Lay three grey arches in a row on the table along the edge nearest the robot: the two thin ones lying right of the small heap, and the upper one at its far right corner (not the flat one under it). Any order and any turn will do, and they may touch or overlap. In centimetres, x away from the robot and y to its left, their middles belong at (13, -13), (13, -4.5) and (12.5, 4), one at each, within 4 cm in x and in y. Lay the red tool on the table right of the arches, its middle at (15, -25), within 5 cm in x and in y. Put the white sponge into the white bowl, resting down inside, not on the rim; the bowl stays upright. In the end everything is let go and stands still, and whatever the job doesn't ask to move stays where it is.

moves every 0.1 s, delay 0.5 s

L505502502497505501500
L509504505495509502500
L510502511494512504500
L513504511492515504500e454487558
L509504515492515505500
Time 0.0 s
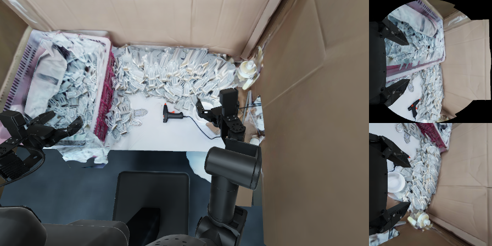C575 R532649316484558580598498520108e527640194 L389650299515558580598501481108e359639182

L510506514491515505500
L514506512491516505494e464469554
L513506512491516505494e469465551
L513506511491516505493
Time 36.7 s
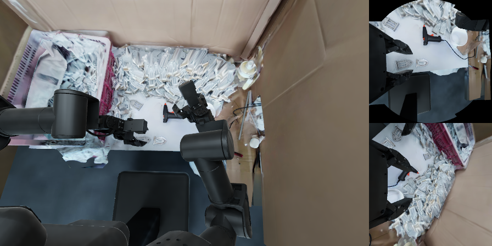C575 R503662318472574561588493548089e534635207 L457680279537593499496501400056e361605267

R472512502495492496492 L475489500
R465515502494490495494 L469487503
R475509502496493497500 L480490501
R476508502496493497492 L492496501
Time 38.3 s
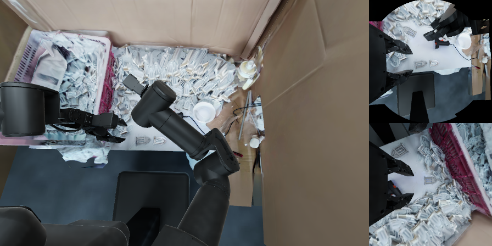C575 R459682319469592524558498582061e523623244 L437670281537593499496501400056e342590263

R492504502e497495506
R495505504 Le499494501
R493506501 Le499494501
R493505500
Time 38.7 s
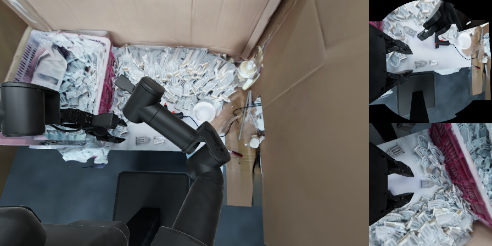C575 R452686320471594519553500585057e518621249 L437670281537593499496501400056e342590263

R496504500
R496505500
R496505501
R496504500e500497503
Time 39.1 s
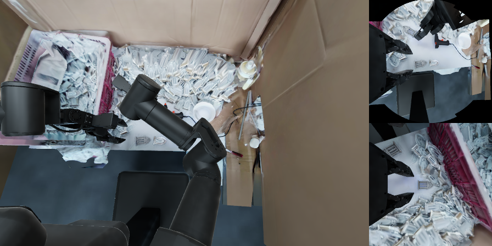C575 R449688321471594518552500585056e515620251 L437670280537593499496501400056e342589263

R497503500e502496503
R499502502
R500502501
hold
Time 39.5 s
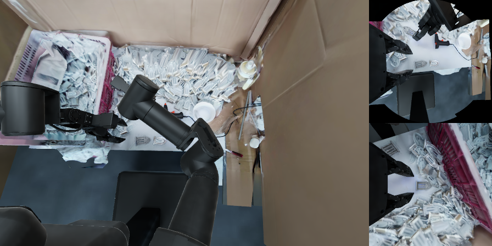C575 R447690321471594518552500585056e513620252 L437670281537593499496501400056e342588264

hold
hold
R497508502
R496514504
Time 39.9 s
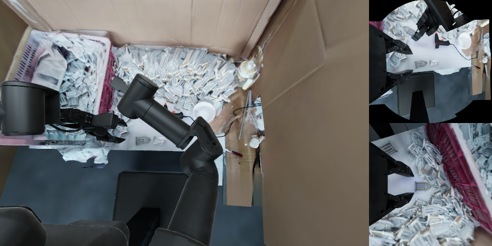C575 R446691321471594518552500585056e513619252 L437670281537593499496501400056e342588264

R496516503500499500500
R498511501
R498509500
R497508501
R498509501
R498507500e501496503
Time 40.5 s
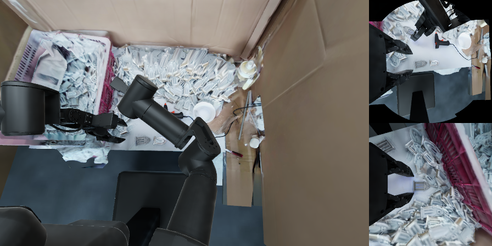C575 R445694322471594518552500585056e511620252 L437670281537593499496501400056e342588264

R498507500e502495504
R501505504
R501504503500500500460
R499503501500500500460
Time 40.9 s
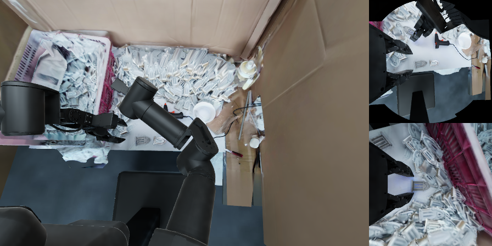C575 R444698323471594518552499586056e510620252 L437670281537593499496501400056e342588264

R499501500500500500460
R501502498500500500461
R501502498500500500461
R501502498499500500461
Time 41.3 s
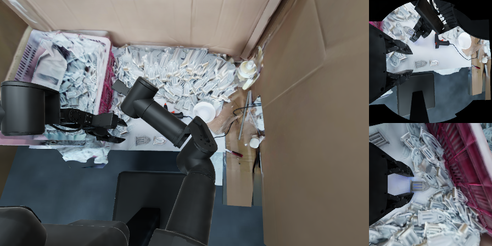C575 R443700324471594518552500586052e510619253 L437670281537593499496501400056e342588264

R501502498
R501501498
R501501498
R501501499
